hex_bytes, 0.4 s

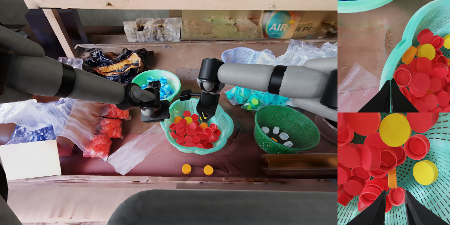R 147 497 450, 3 100 -3, 39 1 92, 24. L -21 478 440, 32 83 45, 95 -30 -12, 1. Base. Camera 564, 0 72 69, 100 0 0

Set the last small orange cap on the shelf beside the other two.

8067CF90683E86B7F1BCB800800800800800800FFF8008007FC
